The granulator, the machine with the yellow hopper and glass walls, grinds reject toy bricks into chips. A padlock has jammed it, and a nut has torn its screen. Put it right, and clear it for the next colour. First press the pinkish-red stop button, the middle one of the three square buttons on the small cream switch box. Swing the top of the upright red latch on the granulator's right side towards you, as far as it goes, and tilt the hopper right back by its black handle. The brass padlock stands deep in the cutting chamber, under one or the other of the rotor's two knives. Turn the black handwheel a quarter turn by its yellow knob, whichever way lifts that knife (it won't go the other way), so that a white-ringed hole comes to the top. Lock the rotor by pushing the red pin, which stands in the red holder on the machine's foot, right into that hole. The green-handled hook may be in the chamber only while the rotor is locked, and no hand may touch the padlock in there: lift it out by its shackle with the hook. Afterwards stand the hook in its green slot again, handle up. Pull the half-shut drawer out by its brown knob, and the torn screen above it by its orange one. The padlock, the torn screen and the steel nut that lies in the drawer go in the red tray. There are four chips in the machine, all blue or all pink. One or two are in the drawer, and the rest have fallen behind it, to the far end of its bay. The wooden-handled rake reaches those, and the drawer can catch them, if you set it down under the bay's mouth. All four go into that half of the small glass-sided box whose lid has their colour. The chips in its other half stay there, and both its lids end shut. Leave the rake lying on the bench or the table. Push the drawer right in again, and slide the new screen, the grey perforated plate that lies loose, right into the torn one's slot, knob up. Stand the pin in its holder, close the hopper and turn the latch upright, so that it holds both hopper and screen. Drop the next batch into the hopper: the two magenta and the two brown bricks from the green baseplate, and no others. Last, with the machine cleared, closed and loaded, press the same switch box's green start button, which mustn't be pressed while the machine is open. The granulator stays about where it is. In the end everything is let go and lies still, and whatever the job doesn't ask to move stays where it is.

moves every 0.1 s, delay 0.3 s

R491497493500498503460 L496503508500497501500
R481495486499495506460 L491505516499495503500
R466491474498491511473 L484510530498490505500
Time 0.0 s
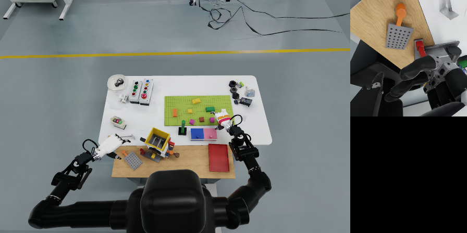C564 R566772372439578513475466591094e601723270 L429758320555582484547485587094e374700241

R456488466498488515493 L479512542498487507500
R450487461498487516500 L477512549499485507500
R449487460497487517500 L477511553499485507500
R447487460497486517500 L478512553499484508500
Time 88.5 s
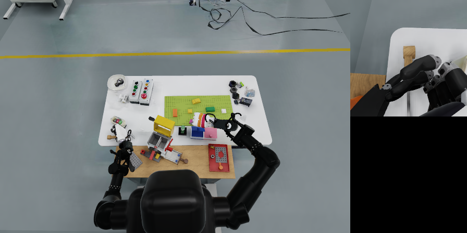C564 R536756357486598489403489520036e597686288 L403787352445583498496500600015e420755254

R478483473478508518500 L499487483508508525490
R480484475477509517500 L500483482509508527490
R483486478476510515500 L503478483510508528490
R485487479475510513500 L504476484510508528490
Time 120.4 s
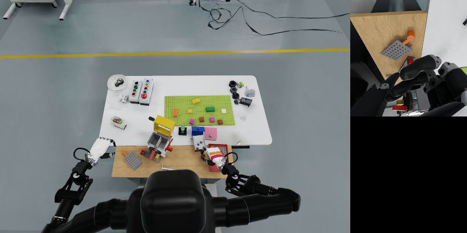C564 R545776315425566502488484598026e616703252 L414760322556583508502490599034e380714221

R500472522483500499490
R499473523483501499490
R496474524483501500490
R496476524483501500490
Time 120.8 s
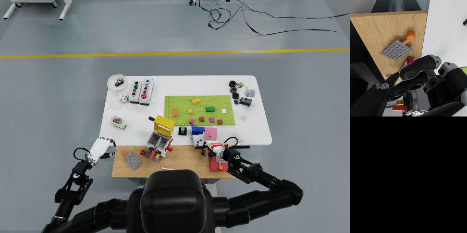C564 R545767320425564483488512599026e615697259 L414760322556583508502490599034e380714221

R496478524483501500490
R496480523483501500490e475475540
R496482523482501499490e469465541
R498482526483502498490
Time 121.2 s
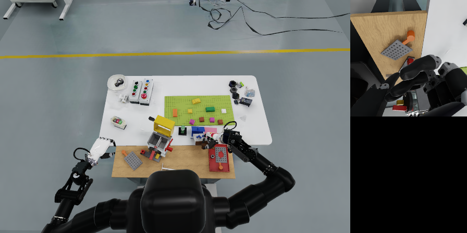C564 R544759328424557468490539592026e609695272 L414760322556583508502490599034e380714221

R497486522488501498490
R497491516491500498490
R498495508495500499490
R499497504
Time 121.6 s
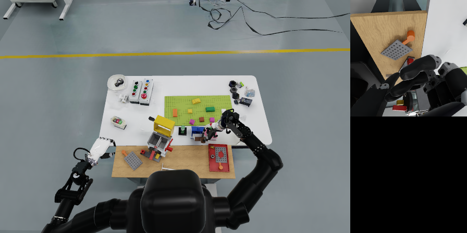C564 R543753335423547456493562578026e598686287 L414760322556583508502490599034e380714221

R499498500
R499498500
R499498500
hold
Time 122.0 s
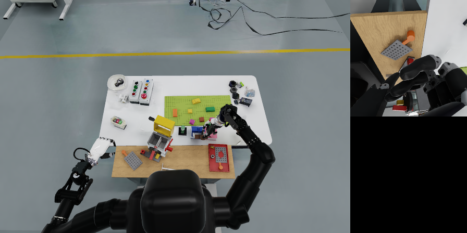C564 R543751338424545453494567574026e592683292 L414760322556583508502490599034e380714221

hold
hold
hold
R499496491502499501490
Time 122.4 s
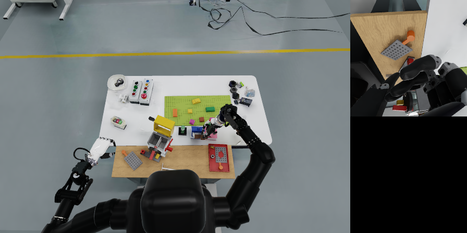C564 R543751339424545453494567574026e593682291 L414760322556583508502490599034e380714221

R498492483503498501490
R495494477508493504490
R492498473513488506490e523488475
R489507467517484509490e526494470
R489511466519482509490
R488517466519482510490
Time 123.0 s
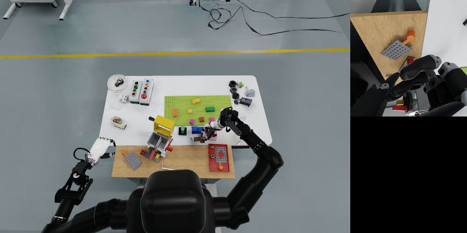C564 R540749330426546451483557580026e600680285 L414760322556583508502490599034e380714221

R489522468519482511490
R489527470518482511490
R489530472518482510490
R490531473518482510490
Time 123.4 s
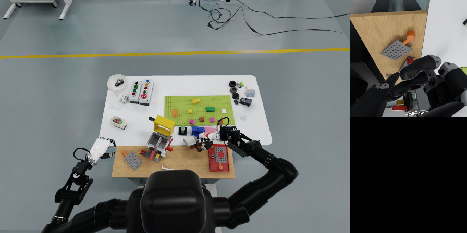C564 R536754320433553447457531585026e608681275 L414760322556583508502490599034e380714221

R490531474518483510490
R491528476518484510490
R491524477517484510490
R493517482512487507490
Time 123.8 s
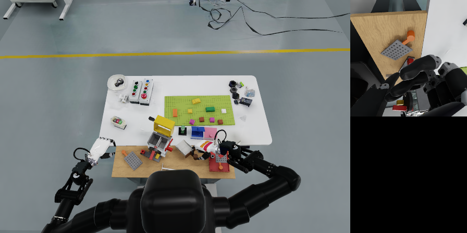C564 R532766310440560447433499574026e611688269 L414760322556583508502490599034e380714221

R494512487509491505490
R490506496506495503490
R487503501
R491501502
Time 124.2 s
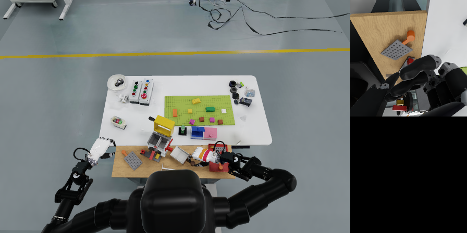C564 R529774303444565449421475556026e612695269 L414760322556583508502490599034e380714221

R497500502
hold
hold
hold
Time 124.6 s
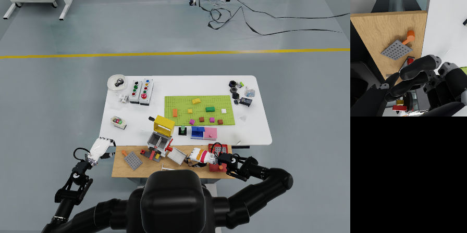C564 R525775302444566449420472553026e611698270 L414760322556583508502490599034e380714221

hold
R495499502
R490500504
R489500504
R490500504
R491500503
R492499501
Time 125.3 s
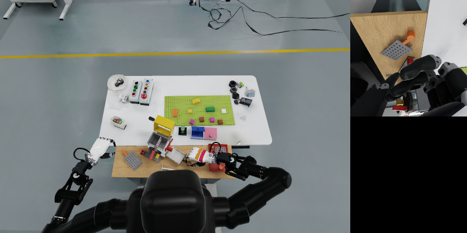C564 R523775303444566450420472553026e610698272 L414760322556583508502490599034e380714221

R492499501
R492499501
R495500501
R498500500
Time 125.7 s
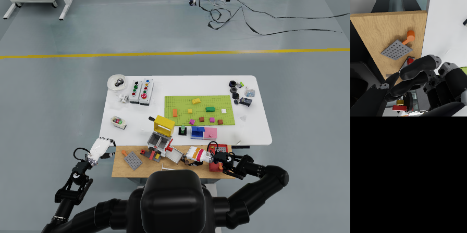C564 R520775304444566450420472553026e608700274 L414760322556583508502490599034e380714221

hold
hold
hold
hold
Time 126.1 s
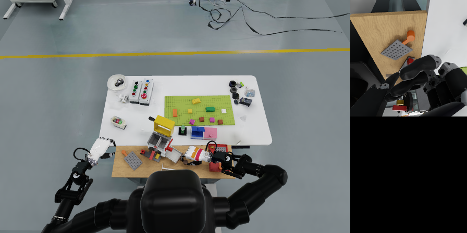C564 R518775305444566450420472553026e607700275 L414760322556583508502490599034e380714221

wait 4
R496499505501497500490
R493499512501493500490
R488500517500492500490
R485501519500492500490
R481502520501494500490
R478503520501496500490
R479502516500503500490
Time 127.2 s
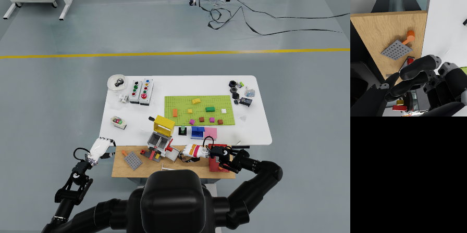C564 R515775311450566444415472544026e603702281 L414760322556583508502490599034e380714221

R482501514500510500490
R486501512501513500490
R487501511501512500490
R490500509500508500490
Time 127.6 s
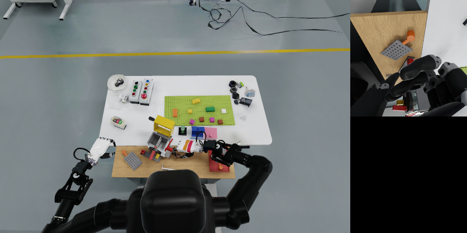C564 R507776316450566444415472544026e597705286 L414760322556583508502490599034e380714221

R492500507500505500490
R496500505
R499500504
R499499503
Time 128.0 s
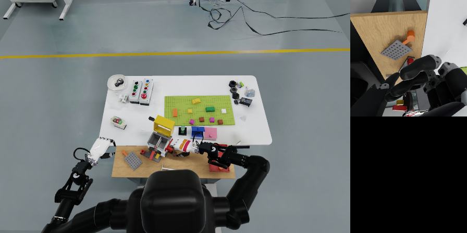C564 R502777319443566451421472554027e596707287 L414760322556583508502490599034e380714221

R499499503
R499499503
R499499503
R499499503
R499499503
R499499503
R499499503
R499499503
R499499503
R499499503
R499499503500501501518
R499499503500501501518
R499499503501501500512
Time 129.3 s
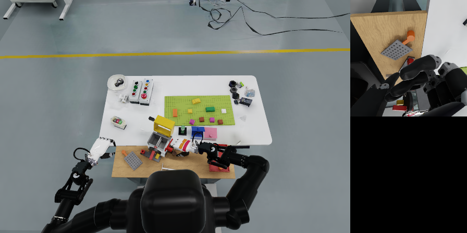C564 R501777319443566451421473555026e595707287 L414760322556583508502490599034e380714221

hold
hold
hold
hold
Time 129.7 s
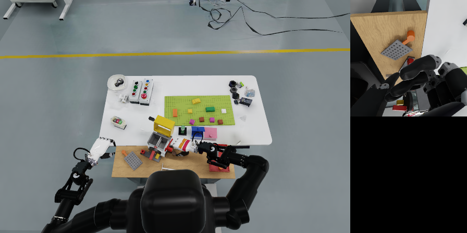C564 R501776320442566452422472556034e595707287 L414760322556583508502490599034e380714221

R504492500 L501509502
R508484499 L503518503502501500500
R516485507500502500500 L506531508504500500500
R522491515499504499500 L509541511505500499500
R535494529498508497500 L509540513506500499500
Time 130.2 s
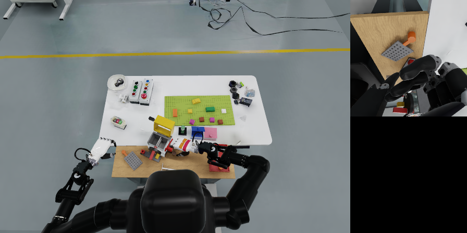C564 R502774319443566452422472555034e596706286 L414763322555583507503490599034e381716222

R545494539498510496500 L508535513506500499500
R550492546497515492500 L506526510504499498500
R550489547495518490500 L505518508503499498500
R543490550495519489500 L503508505
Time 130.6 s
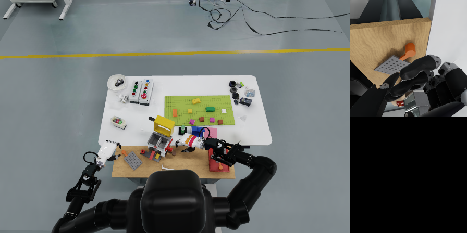C564 R512771327440566455425475561034e600701284 L417780324555583511504484599034e385726225

R539495552495519487500 L502502502
R526499542495514490500 Le496495503
R517501533497510493500e487504512 Le495495503
R509507519498505496500e491509508 L498498502
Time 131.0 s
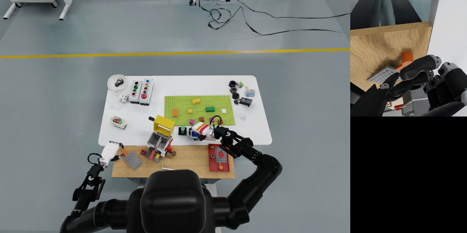C564 R532768346441572464441491580034e601695284 L419787327556582514503481598034e388733227

R504512509499502498500 L499498501
R501510501 L500500500
R500504499
hold
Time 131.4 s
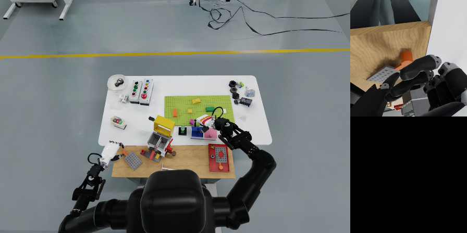C564 R538769357443576469451499587034e597695288 L419786327556582514503481598034e388732227

hold
hold
hold
hold
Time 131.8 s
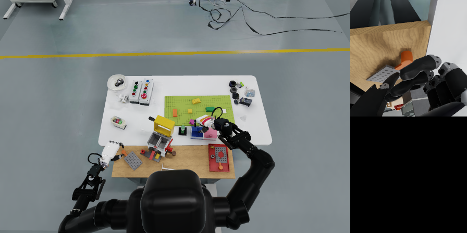C564 R538771357444576468451500587034e597696288 L419786327556582514503481598034e387732228

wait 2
R499505494
R499509487
R499513483
R500515483
R500518485
R500519487
R500519490
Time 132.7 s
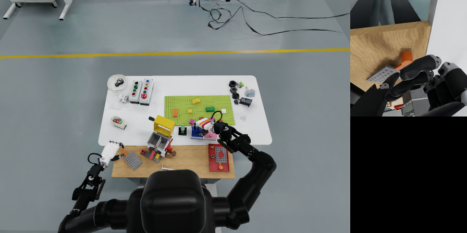C564 R538774353443576469451499587034e598698287 L419786327556582514503481598034e387732228

R499518492
R499515496
R500513498
R500507499
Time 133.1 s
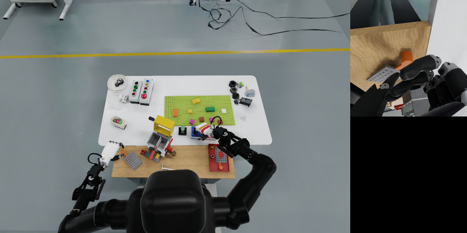C564 R538781348443576469451499587034e599701285 L419786327556582514503481598034e387732228

R500503499
R500503498
R500503498
R500503498
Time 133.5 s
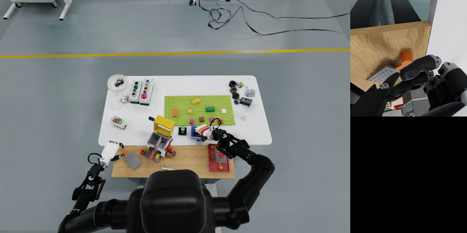C564 R537785348443576469451499587034e599702285 L419786327556582514503481598034e388732228

R500503498
R501503498
R501503498
R500503498
R500503498
R501503498
R501503498
R500503498
R500493498 L500507500
R501483498 L500515501
R500476499 L502517500
R500476500 L502514501
R500477489 L502507501
R500476480 L502502501e497497504
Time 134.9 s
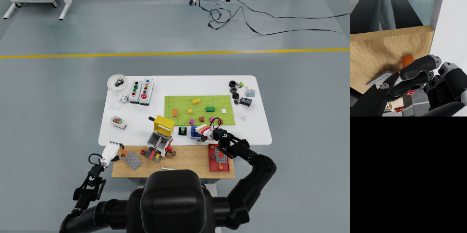C564 R538781347444576468451500587034e600700284 L419790327556582514503481598034e388733228

R500480480 Le495495503
R500484485 L498499501
R500492492
R500497498
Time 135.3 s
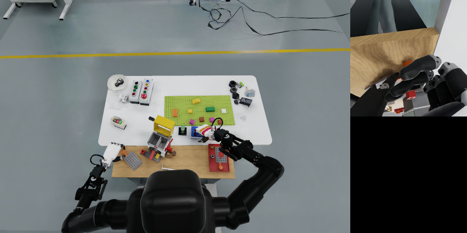C564 R537772341443576468451500587034e604695281 L420793327556581514503481598035e389734230

hold
hold
L500500500500500500472
L500500500500500500472
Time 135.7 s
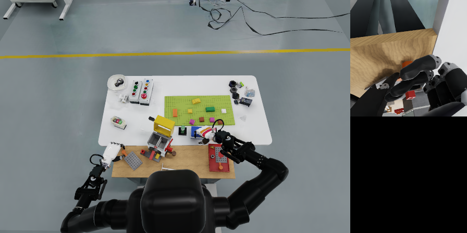C564 R537770338444576468451500587034e606693279 L419793327556582514503481598035e388734230

L500500500500500500487
L500500500500500500489
L500500500500500500489
L500500500500500500489
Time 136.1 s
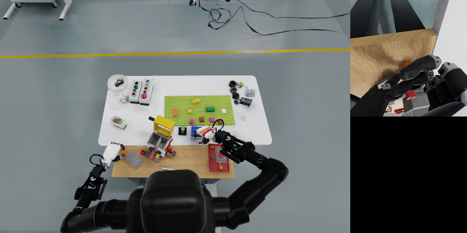C564 R537770338444576468451500587034e606693279 L419793327556582514503481598024e388734230

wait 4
R495492496502500505500 L500489500
R489484492504499510500 L500478500
R481474484507497517500 L501469498498501498490
R475466479509496523500 L504468495495502495490
R474463476510496525500 L510467492490504487490
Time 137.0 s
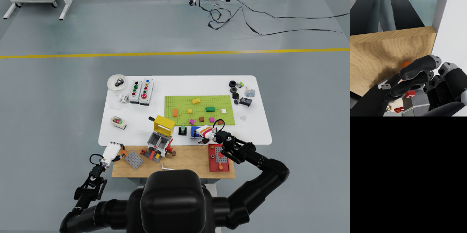C564 R535766338439573470450493587034e608693276 L419789327556581514503481598024e387731230

R473462475510497525500 L516467489486505481490
R472462475510496526500 L521464489485506478490
R471462475510496526500 L525462488484506477490
R471462476509496526500 L528459489484506477490
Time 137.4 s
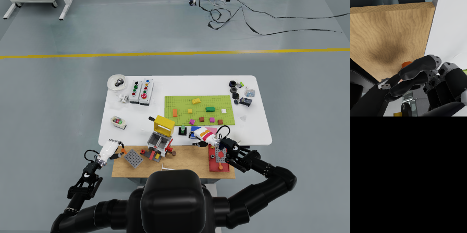C564 R524750330418552476453463580034e611694269 L424775324572570501504494600024e382724229

R469461475510495526500 L530458488484506477490
R469461476510496526500e493542494 L533458489485506477490
R468460475510496527500e488551493 L535459489484506476490
R471461477509496527500 L537458489484506476490
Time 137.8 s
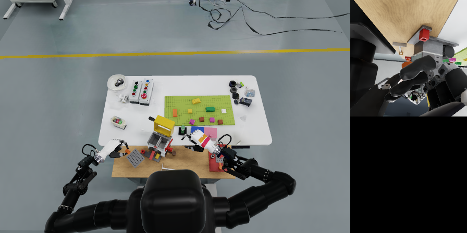C564 R512733321405522477468435569034e611702266 L435758319591538482513516598024e380719232

R471463478509496526500 L539459489484505476490e500502510
R474471482507497519500e473550492 L541459489485505476490
R477478486504499514500 L540460488485506476490
R480488491501500507500 L541460489485506475490
